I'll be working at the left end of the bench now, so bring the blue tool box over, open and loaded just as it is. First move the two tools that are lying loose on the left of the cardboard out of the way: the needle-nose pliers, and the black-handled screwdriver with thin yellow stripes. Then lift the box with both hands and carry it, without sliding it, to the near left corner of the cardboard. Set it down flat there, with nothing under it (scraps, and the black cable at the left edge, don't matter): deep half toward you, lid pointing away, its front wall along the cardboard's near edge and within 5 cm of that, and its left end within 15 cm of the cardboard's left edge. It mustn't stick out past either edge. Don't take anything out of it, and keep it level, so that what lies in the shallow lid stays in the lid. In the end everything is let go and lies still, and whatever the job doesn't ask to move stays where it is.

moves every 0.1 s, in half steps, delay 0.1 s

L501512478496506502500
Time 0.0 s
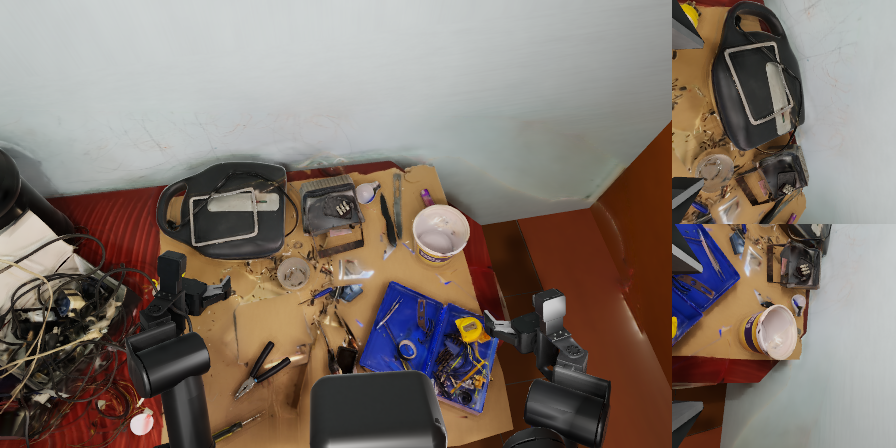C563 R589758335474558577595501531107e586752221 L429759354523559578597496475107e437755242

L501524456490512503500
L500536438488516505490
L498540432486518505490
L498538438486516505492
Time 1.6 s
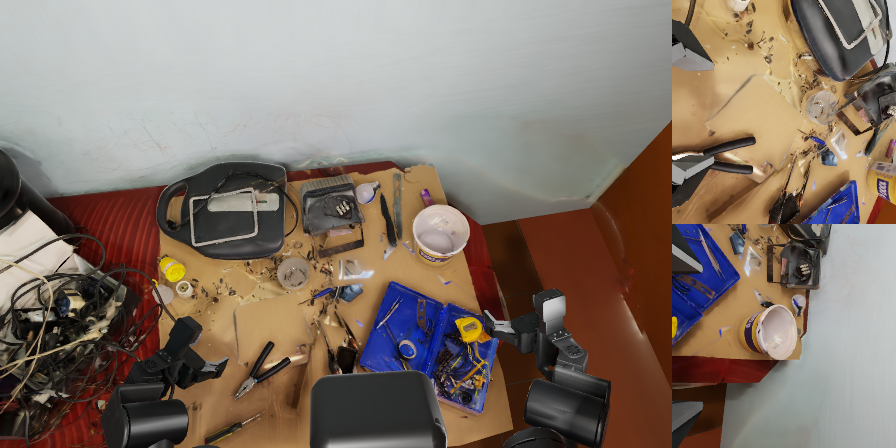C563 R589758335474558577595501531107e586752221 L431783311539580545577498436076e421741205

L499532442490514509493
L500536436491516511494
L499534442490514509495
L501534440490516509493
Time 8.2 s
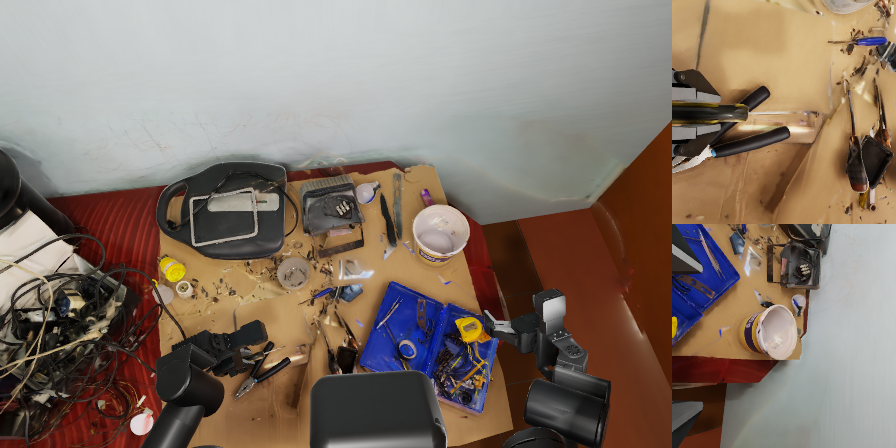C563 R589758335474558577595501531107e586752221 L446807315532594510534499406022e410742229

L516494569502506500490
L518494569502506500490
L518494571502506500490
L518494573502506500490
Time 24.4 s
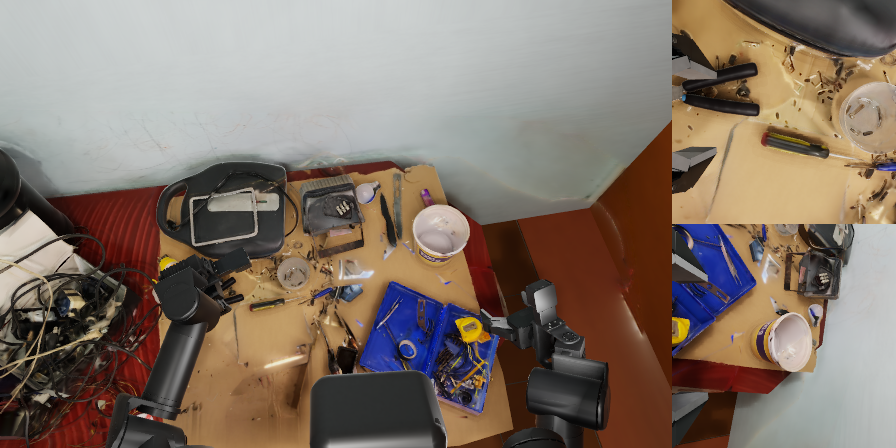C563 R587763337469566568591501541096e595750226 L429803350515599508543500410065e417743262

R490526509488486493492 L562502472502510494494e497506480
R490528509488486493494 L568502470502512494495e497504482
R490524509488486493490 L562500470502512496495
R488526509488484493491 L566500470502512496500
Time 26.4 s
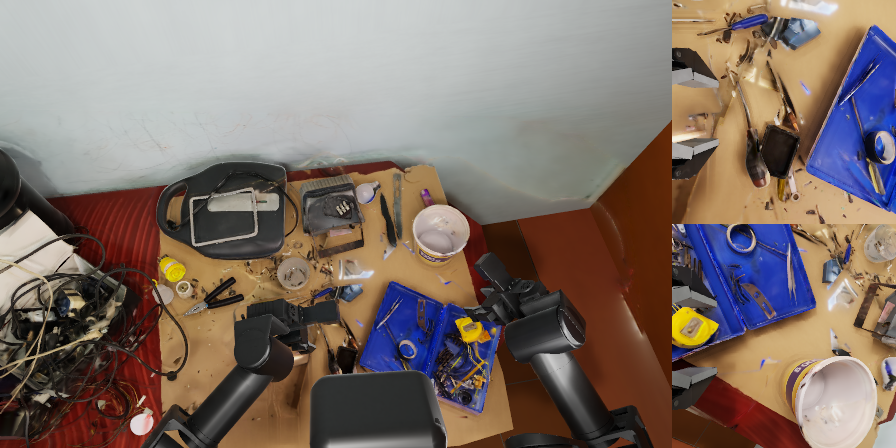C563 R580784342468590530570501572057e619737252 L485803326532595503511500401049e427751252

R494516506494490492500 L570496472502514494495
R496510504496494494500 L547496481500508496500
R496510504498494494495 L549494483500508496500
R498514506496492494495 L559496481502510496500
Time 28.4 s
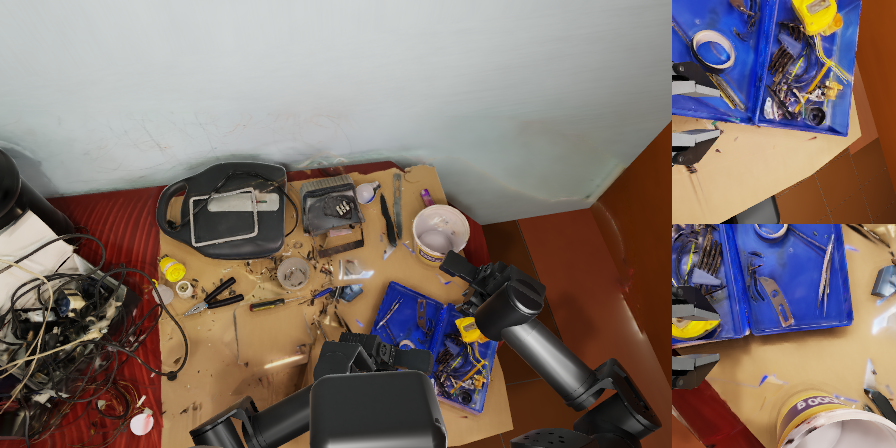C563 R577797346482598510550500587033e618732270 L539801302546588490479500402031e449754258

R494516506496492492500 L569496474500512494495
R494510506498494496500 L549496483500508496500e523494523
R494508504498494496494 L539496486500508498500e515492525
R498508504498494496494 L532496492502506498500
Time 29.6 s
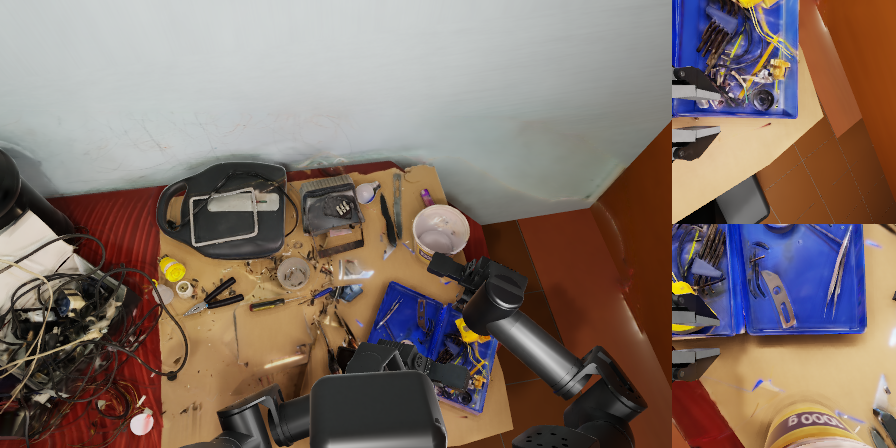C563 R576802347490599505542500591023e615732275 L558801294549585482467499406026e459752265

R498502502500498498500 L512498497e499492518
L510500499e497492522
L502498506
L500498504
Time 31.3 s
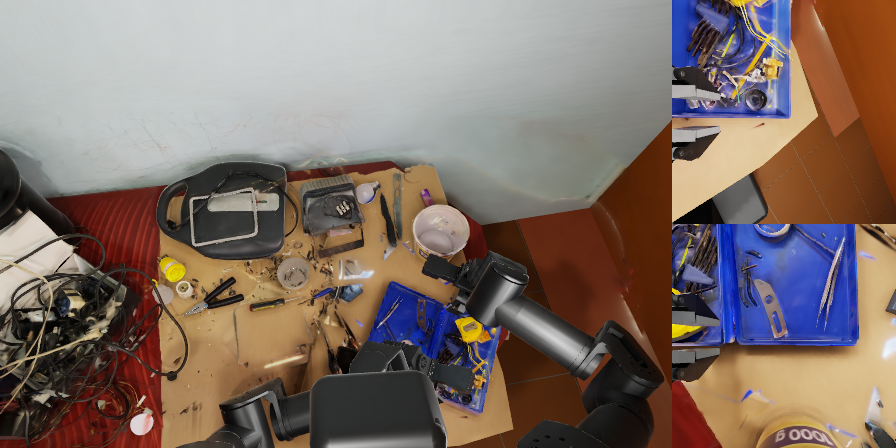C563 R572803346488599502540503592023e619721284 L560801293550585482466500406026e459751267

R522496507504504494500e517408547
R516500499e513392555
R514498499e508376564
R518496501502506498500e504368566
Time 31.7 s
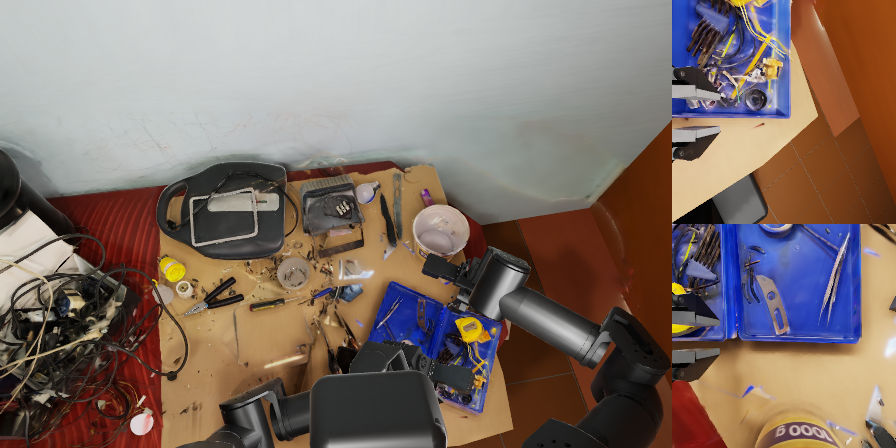C563 R573803347489599503538501593023e620714288 L560801293550585482466500406026e459751267

R524496503502508496500e503380556
R532494502502512496500e505394546
R538492504502514496500e506408536
R540492506504516496500e508422528
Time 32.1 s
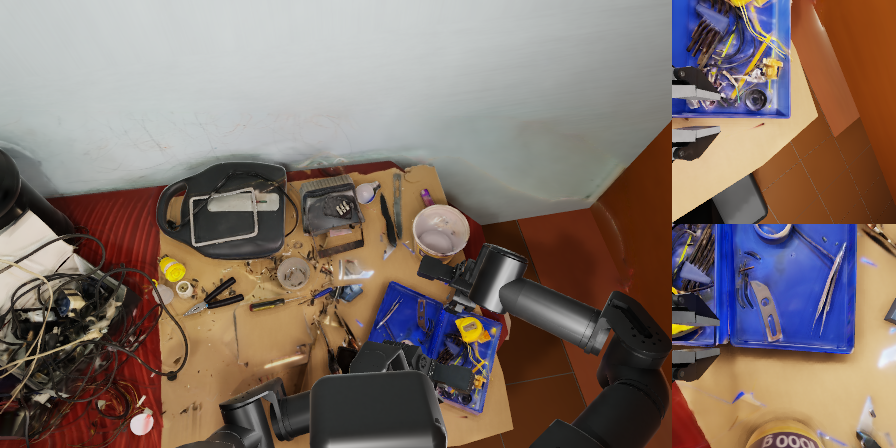C563 R570803347488599502535502594023e620708292 L560801293550585482466500406026e459751267

R540492506504516496500
R540492506504514496500
R532494500502514496500e507460510
R524498497500512496500e503462512
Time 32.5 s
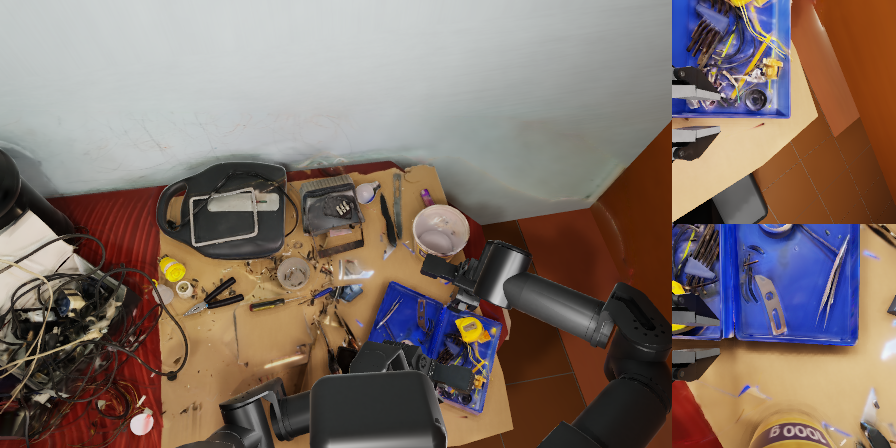C563 R572803348489599503536501593023e620703294 L560801293550585482466500406026e459751267

R526494502502512496500
R526494500502512498500
R526496498502512498500
R516498497500510500500
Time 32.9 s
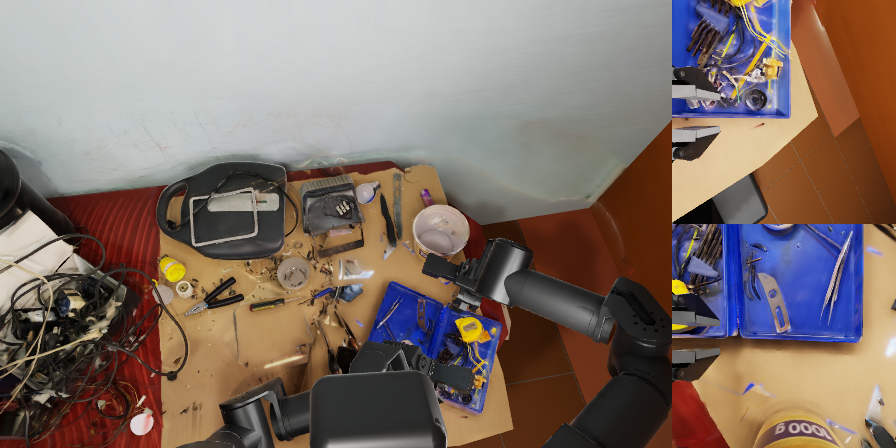C563 R574802348491599504538500593023e620700295 L560801293550585482466500406026e459751267

R506500494498508502500
R502500492
R500500496
hold
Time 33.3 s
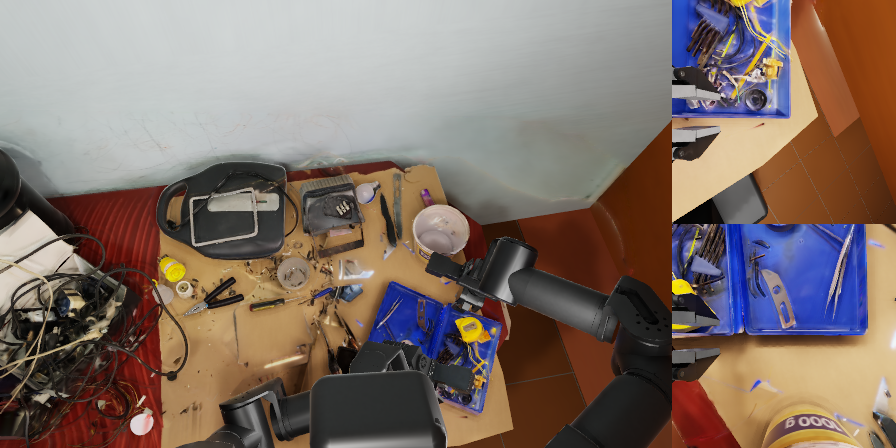C563 R575802348491599504541500591023e621699295 L560801293550585482466500406026e459751267

hold
hold
hold
R502514498 L498514500500502500500
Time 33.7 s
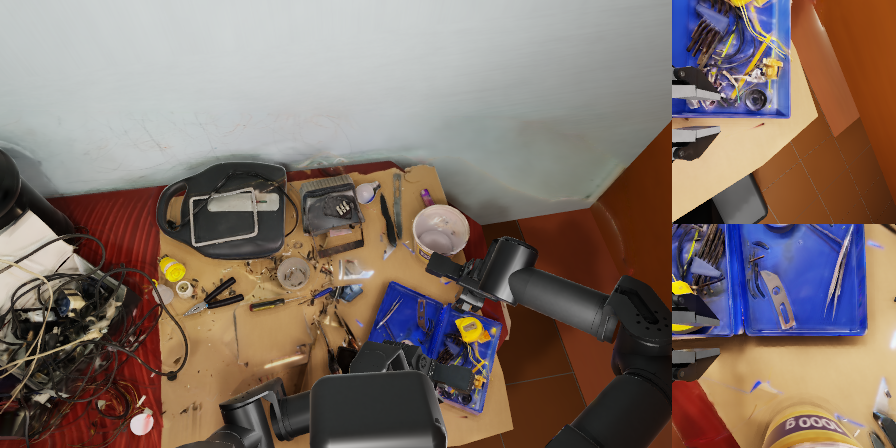C563 R575802348490599504541500591023e621699295 L560801293550585482466500406026e459751267

R502526494500502500500 L498526500500504500500
R502542492 L496542500
R498550492 L496548498
R498542494 L496542496e494498504
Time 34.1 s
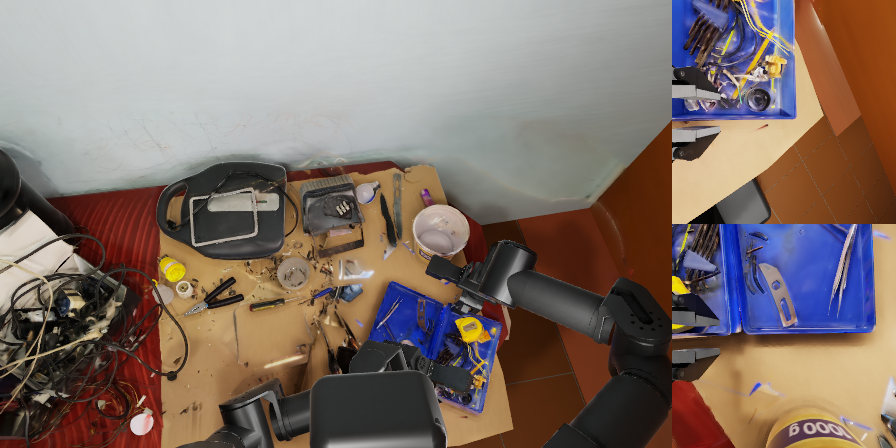C563 R576807348490599505542500591023e620701295 L560806294550585482464501407026e459751267

R498532494 L498532496e494496508
R498518498500500500478 L496516504502502502474
R500508496500500498478 L498506502502502500474
R498502496500500500488 L498502500500500500485
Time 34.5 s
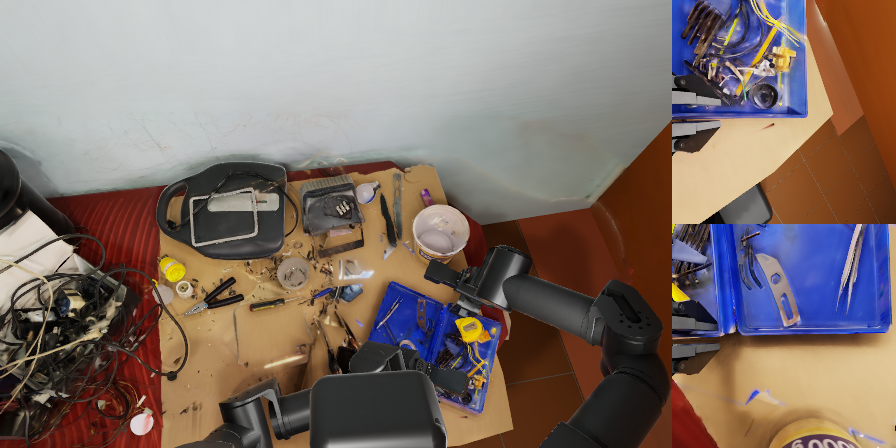C563 R576812347490599505542500591009e618704296 L560811293549585481464500407009e459751268

R496502496
R496502496
R496502496
R496492496 L500492502
R496484496 L500482502
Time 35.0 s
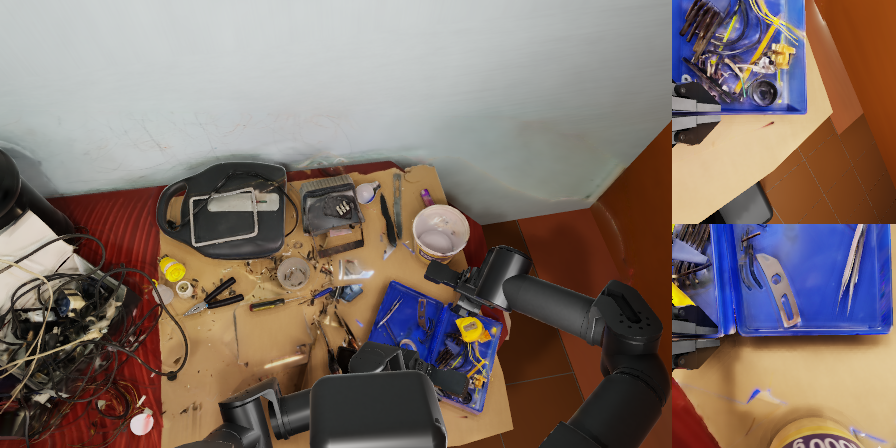C563 R576812347491599505542500591006e619703296 L560811293549585481464500407004e458751268

R498464498 L500464504
R498448502 L500452508
R496440504 L501444510
R496440504 L500442508e492486531
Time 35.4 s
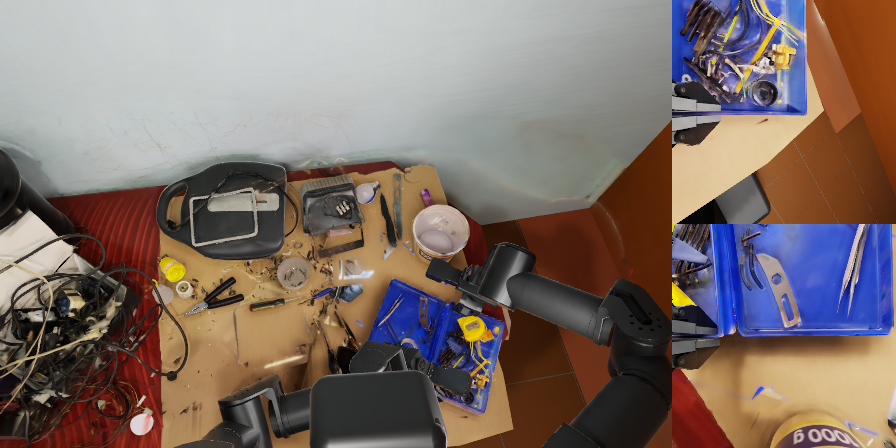C563 R576806346491599504542500591006e620701295 L560804292549585480464499407004e458751269

R496460504 L500464508e493488524
R496480504 L499486510
R494494500 L500498506
R494496500 L500498504
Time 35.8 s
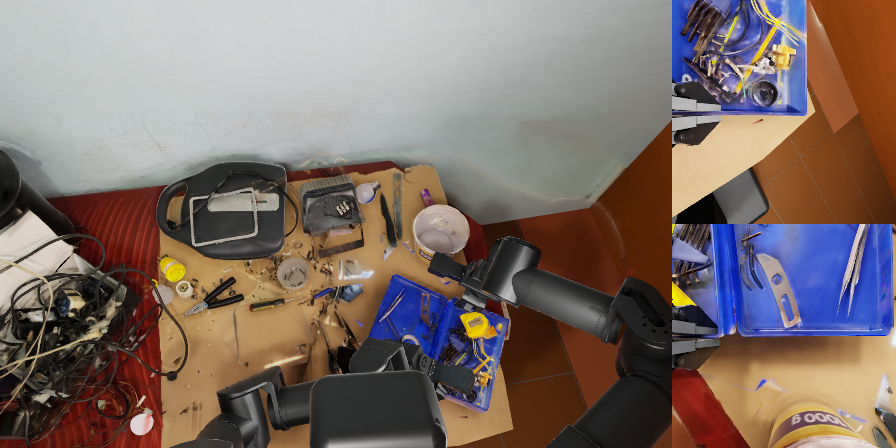C563 R576800347491599505542500591005e622698294 L560798292549585480464499407004e457749272

R494496500 L500498504
R494494500 L500498504
R496496500 L500498504
R496496500 L500498504
R496498500
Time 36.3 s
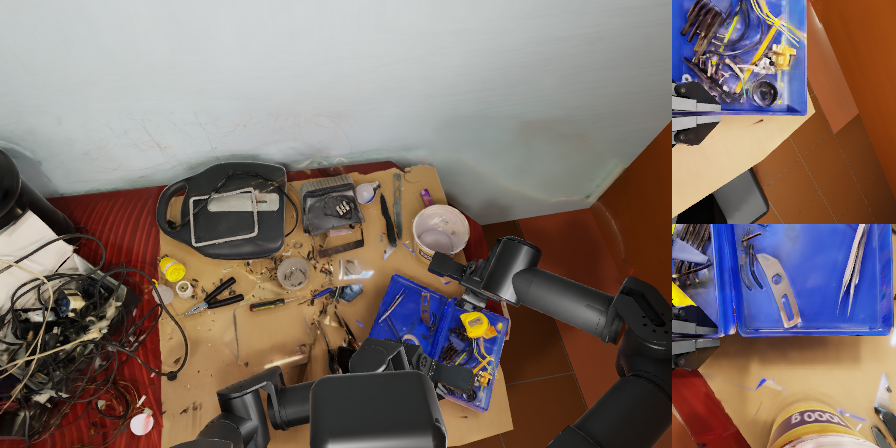C563 R576800347491599505542499591005e622698294 L560798293549585481464499407004e457749272

R496498500
R496500498
R496500498
R496500498
R496500498
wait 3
R490498497498502500496 L488500501500502500497
R484498495498506500496 L476500501500506500497
R473500492500508500496 L460500500500510500497
R469502488500510500496 L450498501500512500497
R467502488500512502496 L444498499500512500497
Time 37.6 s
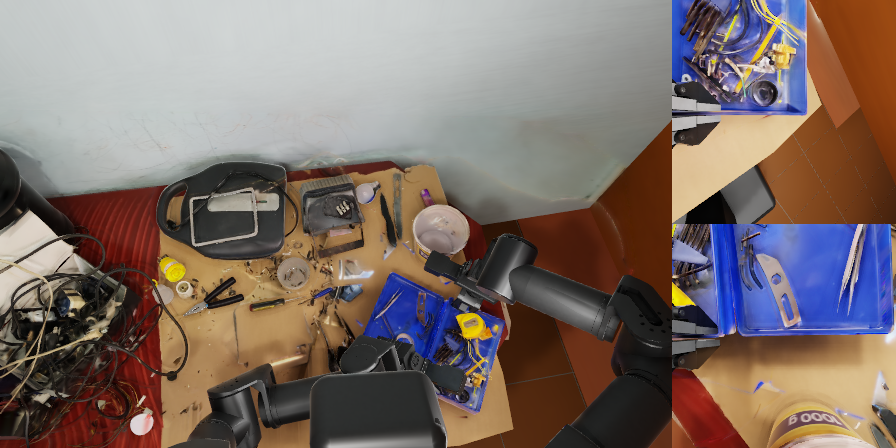C563 R573799346492600505547500588006e621699295 L554798292548585478459500409004e452749273

R467502488500512502496 L444498501500512500497
R469502488498512500496 L448498501500512500497
R469500488498510500496 L450498501500512500497e449484511
R469500490500510500496 L452498501500512500497e453482511
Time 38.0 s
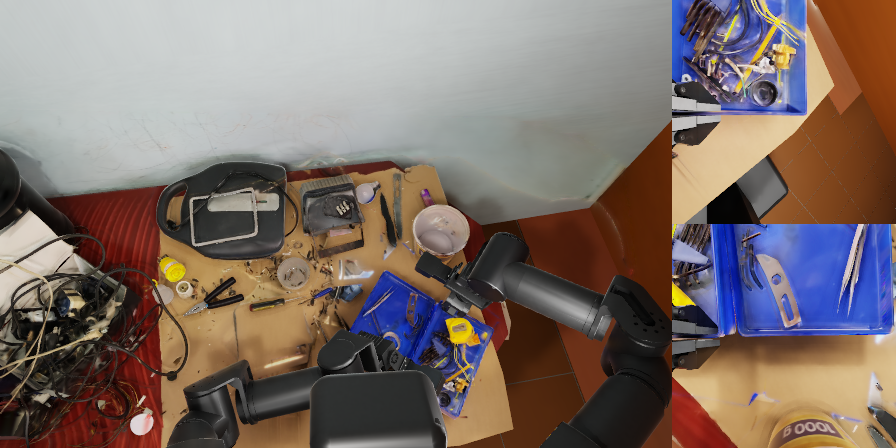C563 R566799343492600505555500583005e619702296 L542798292546585473451499413004e440747274

R471502490500510502496 L452498503502510500497
R471502488500510502496 L456498501502510500497
R473502486498510500496 L458498498500510500497
R473502488498510500496 L458498500500510500497
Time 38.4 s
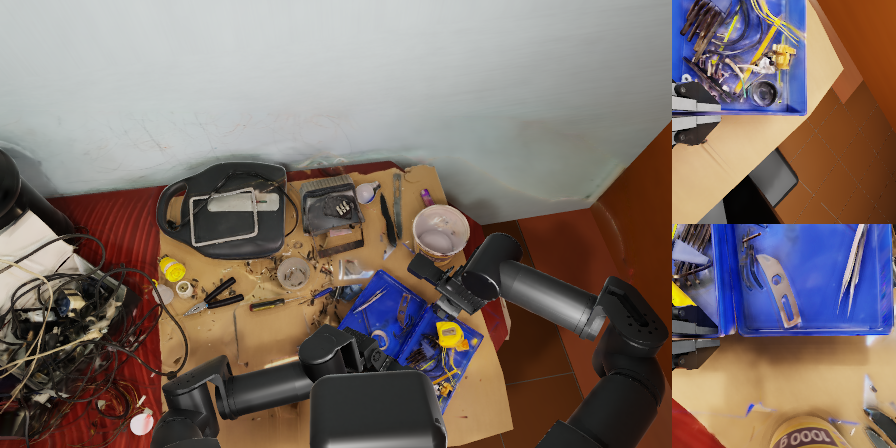C563 R562799341492599506561500579005e617704297 L534798292544585471445500417004e433744275

R473502490500510500496 L458498500500510500497
R473502488500510500496e490502507 L460498500500510500497
R473504488500510500496e490500509 L460498500500510500497
R473502490500508500496 L460498502500510500497
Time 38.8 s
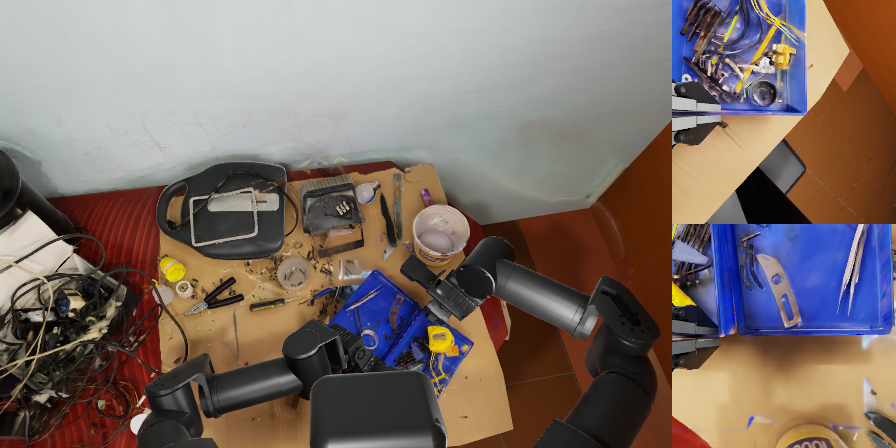C563 R557799339493600507567500574005e615706297 L526798292542585468439500421004e426741275

R473500490500508502496 L458496502500510500497
R471502486498510502496 L458496498500510500497
R469502486500510500496 L456498499500510500497
R467502486500510500496 L454498499500512500497
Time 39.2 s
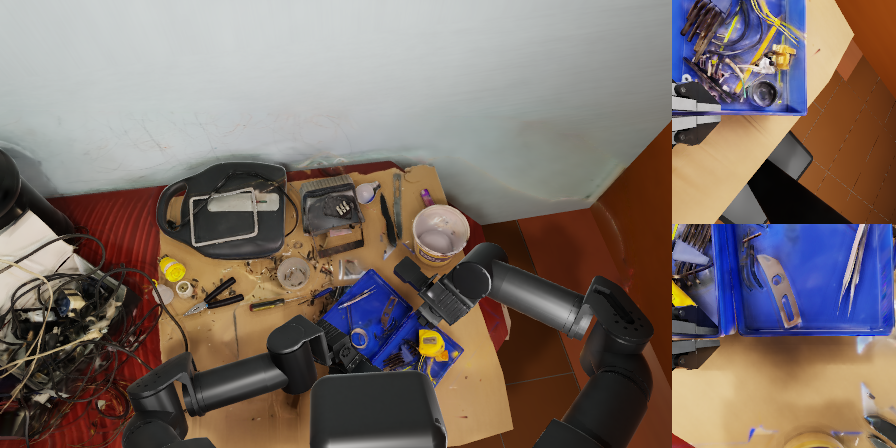C563 R552799337493600507572500570005e614708298 L517798292539585465433500425004e420738274

R467502484500512502496 L452498499498512500497
R467502484500512500496 L450498499498512500497
R463500482500512500496 L448498499498512500497
R459500482500512502496 L444498499500512500497
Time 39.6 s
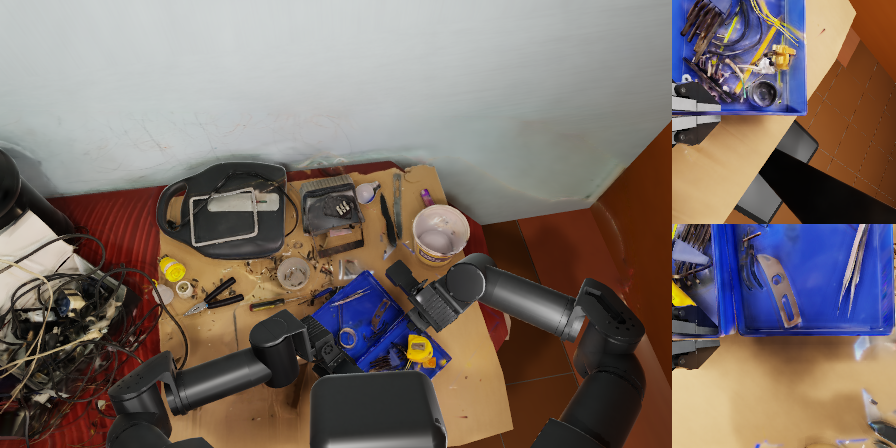C563 R545799333494600508578500562005e611711298 L506798292536585461426500432004e412734273

R459502478500514502496 L442500497500514500497
R457502476500514500496 L440500495498514500497
R457502476500514500496 L440500495498514500497
R455500477500514500496 L440500497498514500497
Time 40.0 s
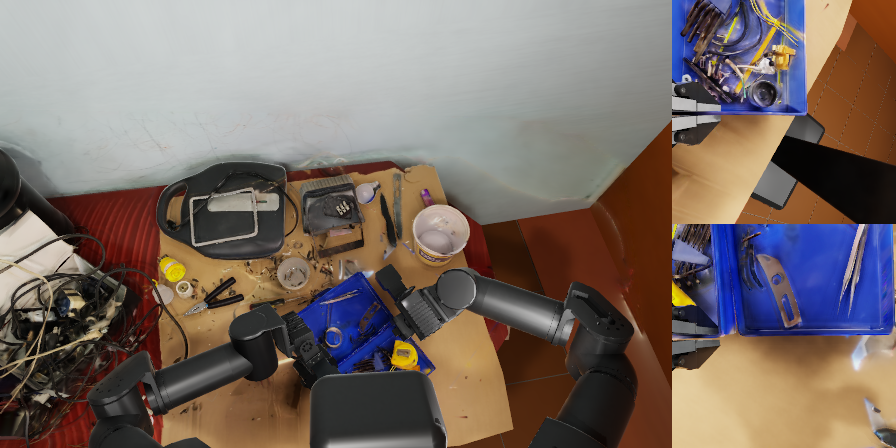C563 R538799329495600508584500555005e609714298 L496798292532585459421501439004e407730272

R455500477500514500496 L440498495498514500497e479486485
R455502477500512502496 L440498495498514502497e479488485
R456502474500512502496 L444502493498514500497
R456500472500514500496 L442502493498514500497
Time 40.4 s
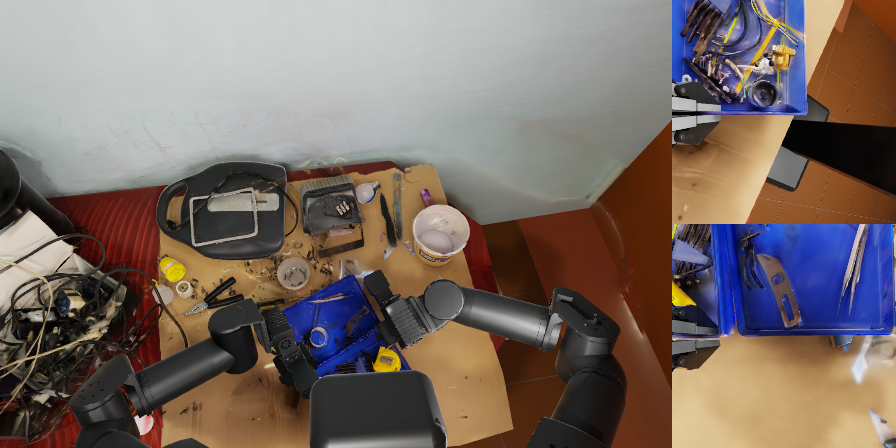C563 R530799325495600508589500546005e606718298 L484797292528585456415501448004e402726270

R452500475500514500496 L440500493498512500497
R450500475502512500496 L440500495498512502497
R452500475502512500496e472510508 L440500495498514502497
R452500473500514500496e473506512 L442500493498514500497
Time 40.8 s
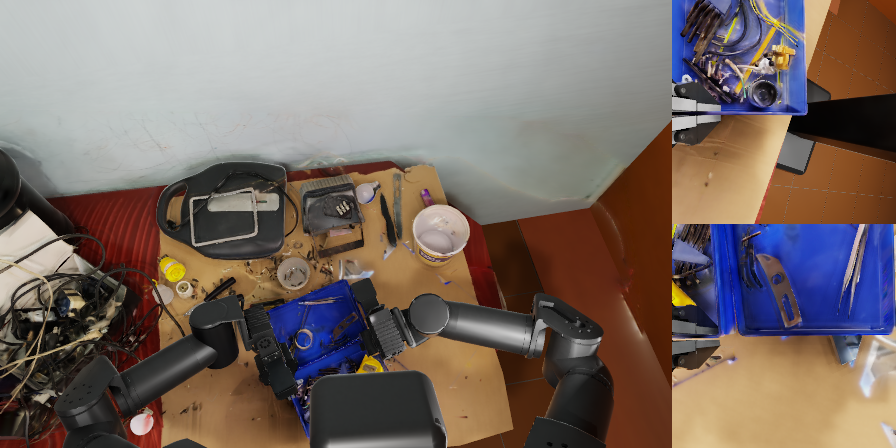C563 R521799319496600509593500537006e601722298 L472797292523585453410501457004e398722268

R452498475500512500496 L442500493498514500497
R450498475502512500496 L442500493498514500497
R450500473502512500496 L440500493498512500497
R448500471502512500496e461508510 L439500492498512502497
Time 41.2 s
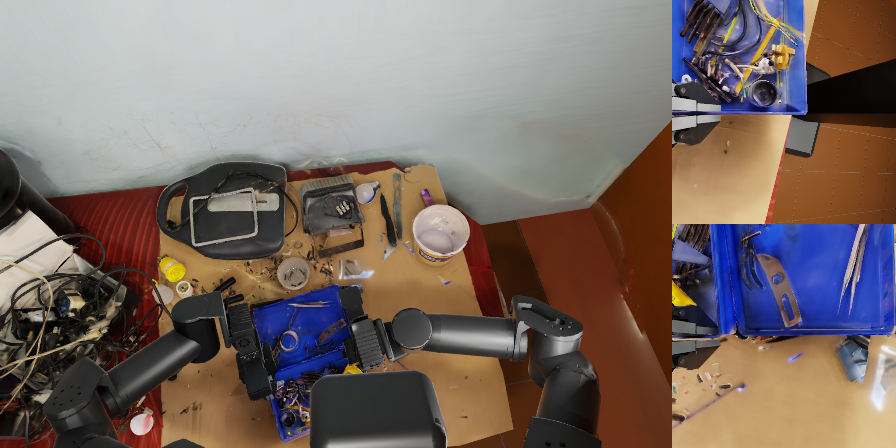C563 R511799314498600509596500527006e595725299 L460797291518585451406501466004e396719267

R448500471502514500496e457502517 L439500492498512502497
R448498473502512500496 L440500493498514500497
R446498473502512500496 L440500493498514500497
R444498473502512500496 L437500492498512502497
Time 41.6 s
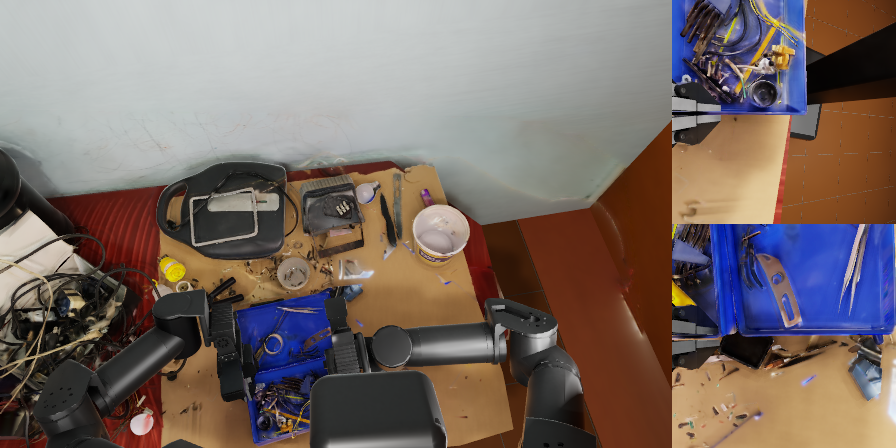C563 R501799308498600509598500517006e587727301 L448797291513585450403501476004e394717266

R442500471502512500496e443500513 L437500490498512502497
R442500471502512500496e439492518 L437502490498512500497
R442498475504510500496 L437502492498512500497
R440498475502510500496 L437502490498510500497
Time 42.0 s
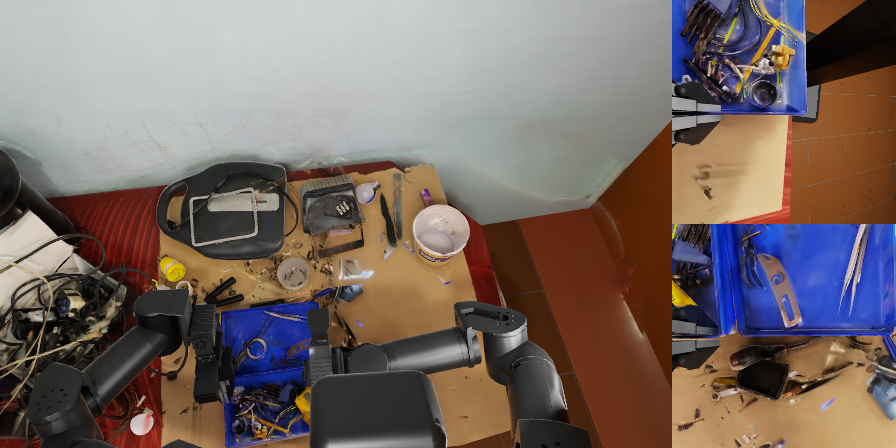C563 R490799301499600509600500508005e575729301 L435797290509585449401501485004e393715266

R440502473502510500496e432502500 L437504488498510502497
R444516475502510500496e434496500 L441518487498508502497
R453526485504506500496 L451528489498506502497
R472520494 L471522492
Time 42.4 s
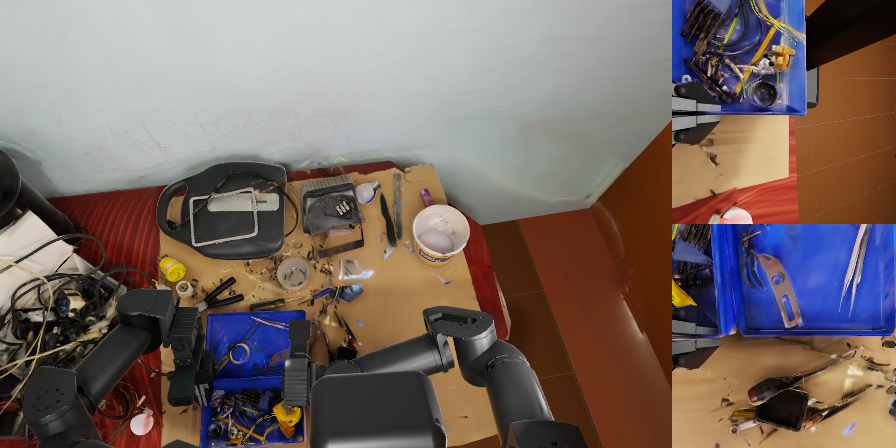C563 R479801295500600509600500501005e563730301 L423799288505585448400501492004e392714266

R486524497 L485526491
R492528500e482496499 L492530492498502500497
R492528498502502500496e482496501 L493530490
R494522504 L496526492
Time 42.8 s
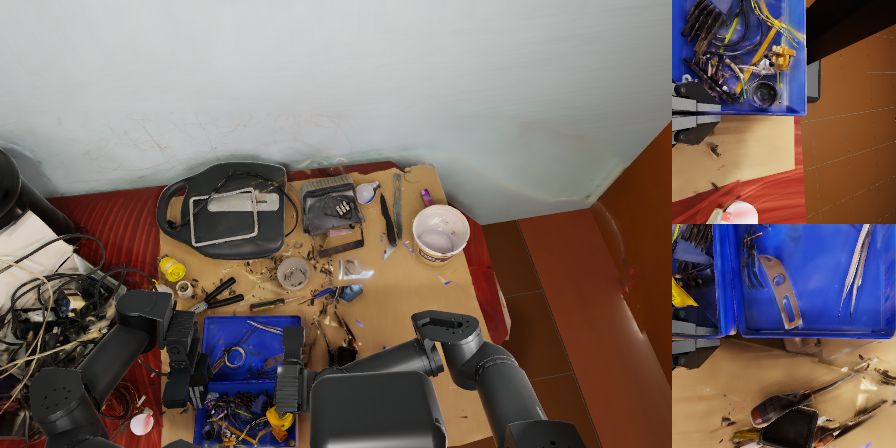C563 R476806294500600509600500500005e559731299 L420804288503585448400500494004e394717267

R496518506 L498522494
R498516504 L500518492
R500514504 L500514492
R500512504 L500512492e502498508
